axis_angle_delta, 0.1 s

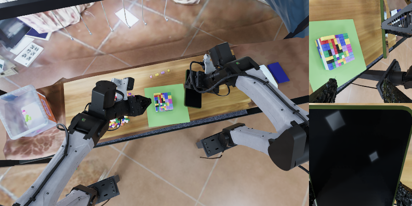R 254 -250 116, 23 36 -90, -36 -83 -42, 86. L 249 -23 189, 12 -80 -59, -43 -58 69, 50. Camera 64 8 811, 26 -10 -96, -36 -93 0

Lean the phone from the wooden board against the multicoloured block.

right position: 2.4 5.4 3.3; rotation: 0.61 -0.57 -0.55 17.0; gripper: 7.0
left position: 0.4 -5.9 0.0; rotation: -0.95 -0.14 -0.28 7.9; gripper: 5.0
